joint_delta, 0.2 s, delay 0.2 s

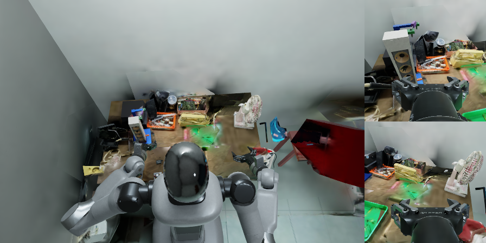R joints -120 74 72 135 20 -33 -38, 302 -347 242, 79 21 -57, 25 -97 0, 102. L joints 94 -34 -21 -137 -64 31 -41, 417 221 231, 79 -12 -60, -17 -98 -3, 102. Camera -193 9 1502, 49 -1 -87, -6 -100 -2

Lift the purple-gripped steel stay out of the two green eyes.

L665573329502511401591500
